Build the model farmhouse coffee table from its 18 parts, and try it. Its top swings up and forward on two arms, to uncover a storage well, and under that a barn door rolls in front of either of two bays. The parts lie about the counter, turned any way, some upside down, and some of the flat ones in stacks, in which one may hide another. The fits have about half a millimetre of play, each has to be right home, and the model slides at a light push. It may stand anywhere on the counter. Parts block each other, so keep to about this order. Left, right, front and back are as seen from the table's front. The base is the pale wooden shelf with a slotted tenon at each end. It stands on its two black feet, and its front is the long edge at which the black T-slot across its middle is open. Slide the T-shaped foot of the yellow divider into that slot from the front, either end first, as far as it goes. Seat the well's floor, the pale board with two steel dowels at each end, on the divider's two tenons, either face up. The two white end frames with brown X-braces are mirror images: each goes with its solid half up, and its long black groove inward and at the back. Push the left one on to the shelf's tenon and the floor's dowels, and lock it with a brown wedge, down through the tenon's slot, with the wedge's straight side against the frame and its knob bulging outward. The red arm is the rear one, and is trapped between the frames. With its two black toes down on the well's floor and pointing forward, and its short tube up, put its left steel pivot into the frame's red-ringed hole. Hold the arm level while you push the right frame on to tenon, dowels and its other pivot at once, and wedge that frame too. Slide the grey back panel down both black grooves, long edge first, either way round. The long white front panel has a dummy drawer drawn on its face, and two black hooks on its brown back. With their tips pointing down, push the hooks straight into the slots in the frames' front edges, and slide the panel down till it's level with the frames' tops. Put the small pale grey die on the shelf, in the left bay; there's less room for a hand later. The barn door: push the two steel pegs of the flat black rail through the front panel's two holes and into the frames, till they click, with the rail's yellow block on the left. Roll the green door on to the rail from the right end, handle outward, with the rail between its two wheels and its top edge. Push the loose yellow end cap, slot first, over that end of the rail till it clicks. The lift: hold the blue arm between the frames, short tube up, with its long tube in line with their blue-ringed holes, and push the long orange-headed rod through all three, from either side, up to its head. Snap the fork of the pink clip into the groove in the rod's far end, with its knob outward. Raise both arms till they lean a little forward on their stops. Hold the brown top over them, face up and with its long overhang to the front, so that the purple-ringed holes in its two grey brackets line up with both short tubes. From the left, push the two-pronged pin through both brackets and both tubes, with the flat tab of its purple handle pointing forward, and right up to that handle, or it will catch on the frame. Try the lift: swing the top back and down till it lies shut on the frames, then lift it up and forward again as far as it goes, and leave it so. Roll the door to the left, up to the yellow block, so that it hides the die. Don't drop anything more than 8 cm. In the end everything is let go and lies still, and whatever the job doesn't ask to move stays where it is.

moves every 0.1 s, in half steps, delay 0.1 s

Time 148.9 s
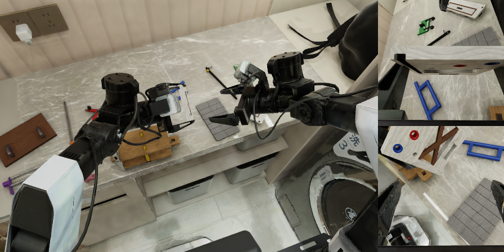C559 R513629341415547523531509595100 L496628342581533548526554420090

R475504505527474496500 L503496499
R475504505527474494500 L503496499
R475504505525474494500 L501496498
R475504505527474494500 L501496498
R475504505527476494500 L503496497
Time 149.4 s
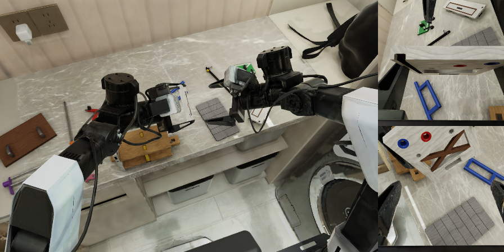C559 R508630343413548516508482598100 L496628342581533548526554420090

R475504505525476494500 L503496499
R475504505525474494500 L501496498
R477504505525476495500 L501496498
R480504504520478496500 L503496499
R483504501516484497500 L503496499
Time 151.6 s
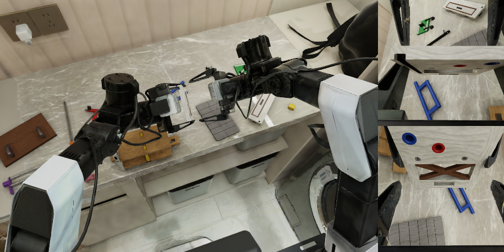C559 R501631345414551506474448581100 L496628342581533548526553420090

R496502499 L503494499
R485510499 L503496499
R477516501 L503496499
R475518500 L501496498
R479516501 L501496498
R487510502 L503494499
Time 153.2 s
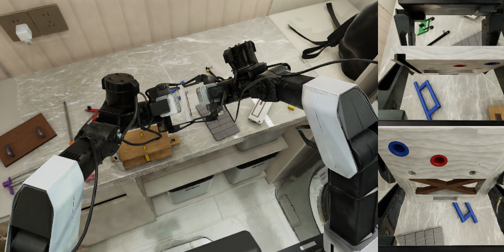C559 R494635346414552505474448581090 L496628342581533548526553419090

R494500498500500500460 L501496498
R494502498500500500460 L500494500
R494502498 L500494500
R494502498
R494500498 L501496498
R494502498
R494502498 L501496498
R494502498 L500494500
R494502498 L500494500
R494502498 L500496500
R494502498 L501496498
R494500498 L503496499
R496500499 L503494499
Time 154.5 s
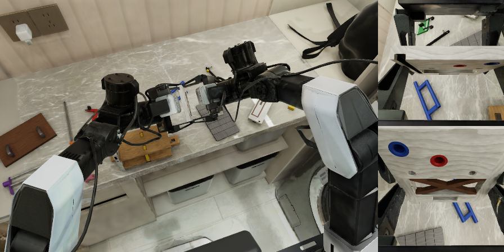C559 R494635346415552506474448581090 L496628342581533548526553419090

R496498499 L503494499
R496498499 L503494499
R496498499 L503494499
R496500499 L503494499
R496500499 L503494499
R496500499 L503494499
R496498499 L503494499
R496498499 L503494499
R496500499 L501498498500500500514
R496500499 L501502498500500500511
L503500499500500500509
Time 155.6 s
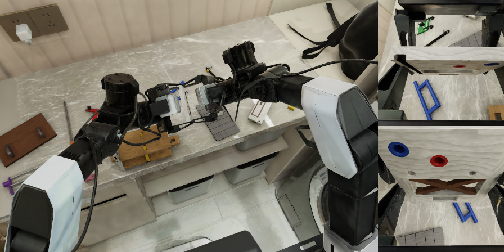C559 R494636345415552505474448581090 L497627342582532548526554420099

L497508501
L496512501
L496514501
L474506489
L452498478
L428492489492494499500
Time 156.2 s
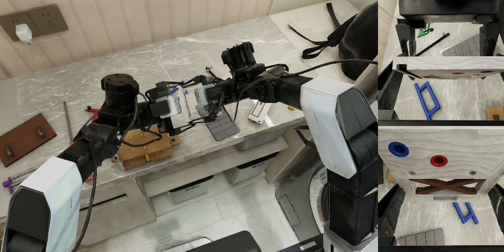C559 R493636345415552505474448581090 L495626339582532547525553419100

L412494505487488496500
L434506508488490498500
R506518496495500503490 L438514515486488498500
R509534490491500503490 L432516520481484494500
R515548488487500500490 L420518526481482494500
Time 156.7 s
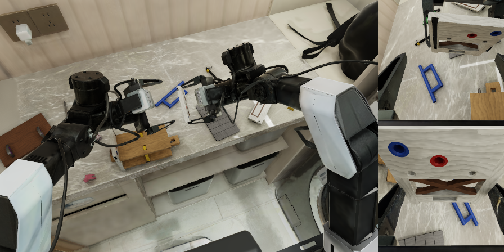C559 R494638344414551504474450582090 L480623341579533552535545418100

R515544488481498500490 L414516524481482494500
R515542488474498502490 L417516521482482492500
R516542490472500501490 L418514519482482492500
R516542490472500501490 L417516517482480492500
R513540492472498501490 L415514516480480491500
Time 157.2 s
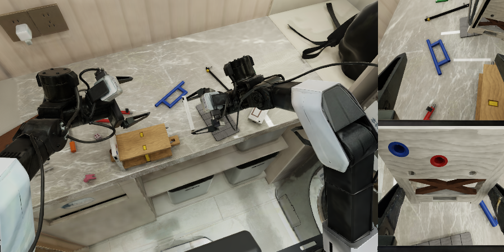C559 R496648342413548493473465590090 L462624346573535559551530419100

R513538492474498502490 L418514513482482492500
R509536492472498501490 L417512510482480490500
R508532490470498503490 L415516508480478489500
R507528492474500502490 L420516507482480492500
R501528490475500500490 L420518505484480492500
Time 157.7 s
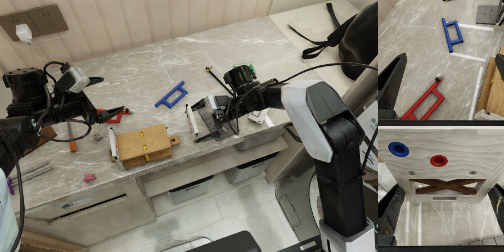C559 R498656339412543480472486595090 L444625348566538565565514425100

R494524487474498502490 L417520504482478490500
R493520489478496503490 L425522503482480490500
R489518490487498500490 L425524503482478490500
R484512491 L422526502480474489500
R486506491 L437524500484480492500
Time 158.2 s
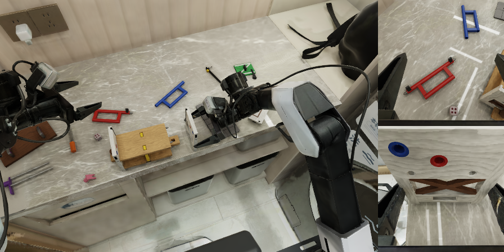C559 R496660338412538473471500596090 L428627349557541571578498438100

R477502488 L439534501484478492500
R466504487 L434542503480472491500
R475502486 L441556506477468494500
R492502491 L451564509476466496500
L483576513479468501500
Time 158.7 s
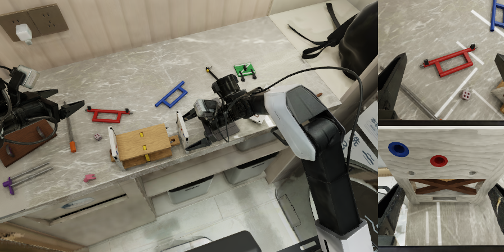C559 R491660335412538473470500596090 L414634351540549577591486461100

L505584516481470506500
L518564508486484504500
L530558506490490505500
L534560507492484510500
L544564506492486510500
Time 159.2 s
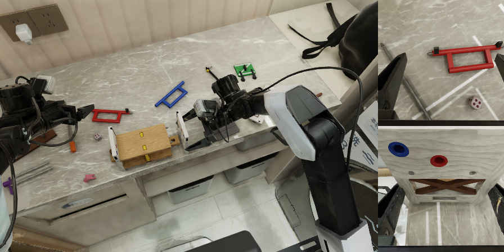C559 R491660335412538473470500596090 L417647355520557580598491482100

L534546499492494506500
L524538497494494506500
L518536497496492507500
L525536495494494504500
L523532495494496504500
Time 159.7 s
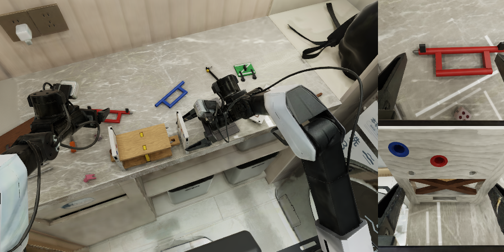C559 R491660335412538473470500596090 L425654356511559580599496489100

L514530496494496504500
L510526495495496503500
L510526495497498503500
L510526495497498503500
L510526495495496503500
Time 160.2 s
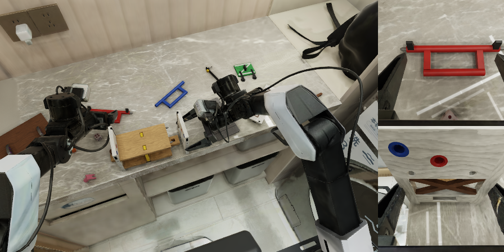C559 R491660335412538473470500596090 L429656356507559580600499492100

L510526495494496504500
L504522495
L500518494
L496516494
L495514496
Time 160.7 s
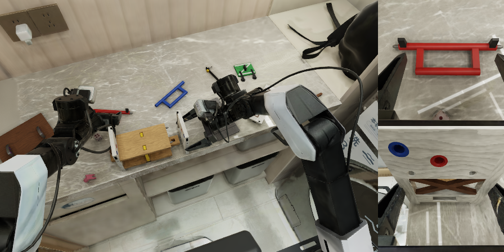C559 R491660335412538473470500596090 L431658356505560580600501493100

L495514496
L495514496
L495514496
L495512496
L495512496
L495512496
L495512496
L495512496
L494510498
L494510498
L495512496
L495510496
L494510498
L494508498
L495510496
L492522504
L491534514
L492544516
L495546515496502499500
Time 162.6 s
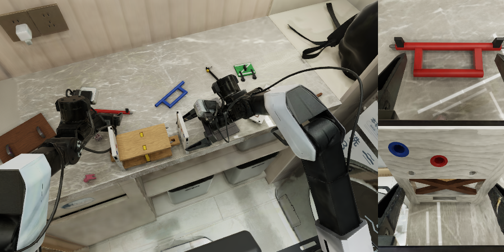C559 R491660335412538473470500596090 L431662357505561579600501493100

L494536511
L491528508
L491516503
L491510501
L492506499
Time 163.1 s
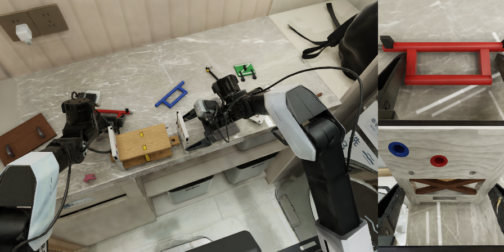C559 R491660335412538473470500596090 L431667359506561579600500492100

L490506499
L490506499497498501460
L490508499497498501460
L492508497498500499460
L492508497498500499460
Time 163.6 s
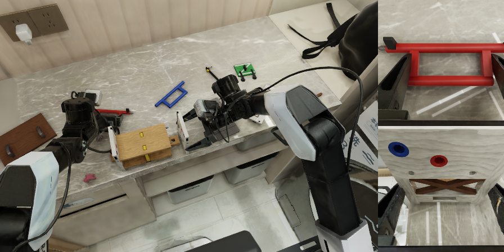C559 R491660335412538473470500596090 L431667359506561579600500492087

L492508497497500501460
L490496499
L492488497500500500490
L494472498
L494458498
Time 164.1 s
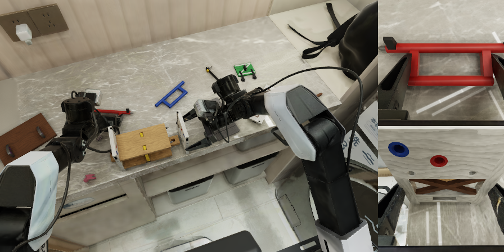C559 R491660335412538473470500596090 L431666359506562578600500492087

L494448500
L493444502
L494468500
L494488500
L494504498
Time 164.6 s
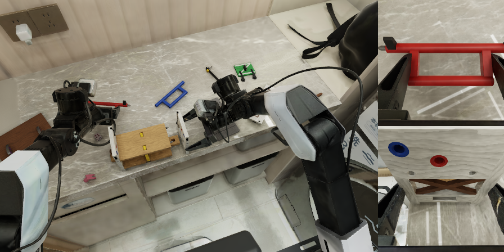C559 R491660335412538473470500596090 L431655359506561579600500492087

L494506498
L494506498
L494506498
L494506498
L494506498
L494506498
L494506498
L494508498
L494508498
L494506498
L488474504504506514490
L480442508513514525490
L480416510520516530490
L480406508520514530490
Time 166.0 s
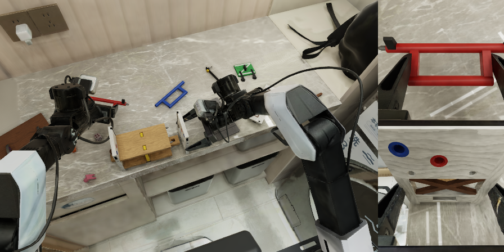C559 R491660335412538473470500596090 L430647360505557582597516483087

L480410504520514530490
L480414502518514529490
L479416499517512531490
L482416498517510531490
L483416494517510533490
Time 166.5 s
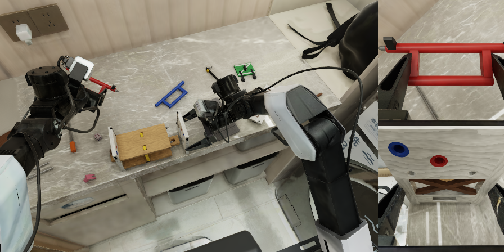C559 R491660335412538473470500596090 L428626361503544590586545476087

L482416492517510533490
L483416488517510533490
L481416487517508533490
L482418486516506535490
L482420484514506534490
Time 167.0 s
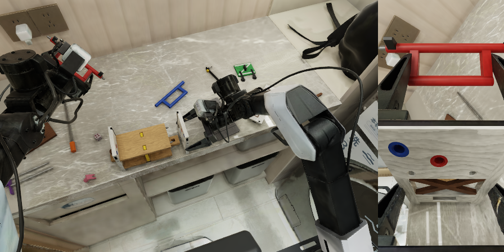C559 R491660335412538473470500596090 L426606359500531595565572476087

L485422480514506534490
L486422479514506534490
L489424477514504534490
L491424476513504536490
L492428472513504536490
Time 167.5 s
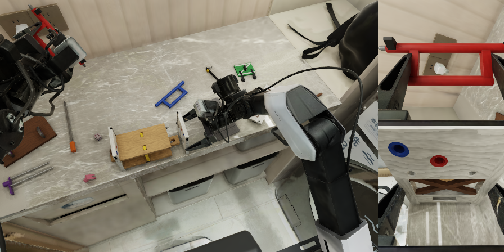C559 R491660335412538473470500596090 L424587354498519598537591483087

L492430472512502535490
L492432472511500537490
L497436472511502537490
L501442471509502537490
L500444468507500536490
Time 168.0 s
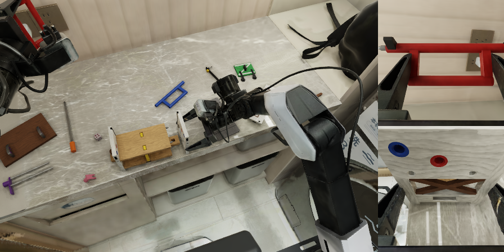C559 R491660335412538473470500596090 L423571348496509600503600492087

L502448469507500536490
L504452470506500538490
L502474482503500522490
L500492494
hold
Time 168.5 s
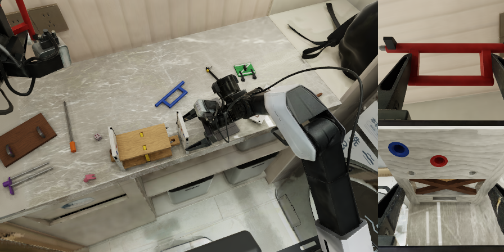C559 R491660335412538473470500596090 L424562342494503600481598496087

L499504502
L497504501
L497504501
L497506501
L497506503
L499506504
L499506504
L497506501
L497504501
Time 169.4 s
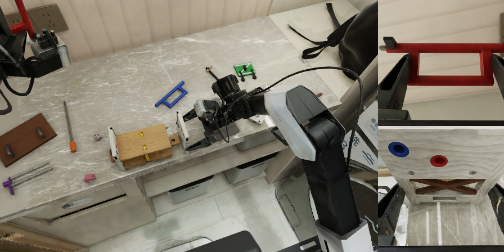C559 R491660335412538473470500596090 L424561342494503600481598496087

L497506501
L499508504
L502496494498500518490
L506484483498498533490
L513482479496498537490
L518482478496500537490
